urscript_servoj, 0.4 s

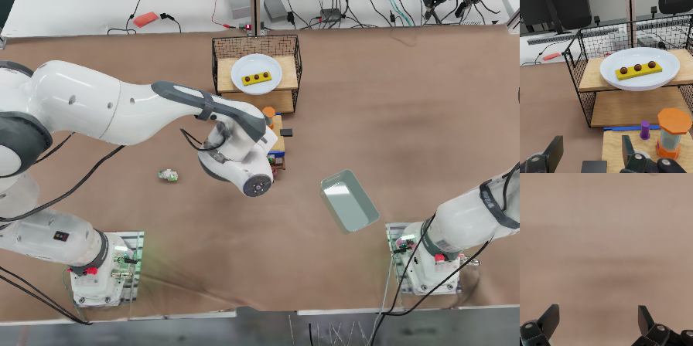R joints 11 4 -13 -94 0 96 -3, 577 -541 407, -5 -5 -100, 4 -100 4, 83. L joints -15 18 -58 -128 82 106 -124, 361 70 222, 84 16 -51, 10 -98 -15, 61. Camera -185 17 1055, 40 -1 -91, -4 -100 -1
servoj([0.1947, 0.0646, -0.2232, -1.6350, -0.0043, 1.6762, -0.0491]) # right
rq_move(0) # right
servoj([-0.2694, 0.3066, -1.0184, -2.2332, 1.4376, 1.8547, -2.1635]) # left
rq_move(69) # left

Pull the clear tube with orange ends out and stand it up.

servoj([-0.5068, 0.5355, -0.9118, -2.1003, 1.6274, 1.6555, -2.3317]) # left
rq_move(71) # left
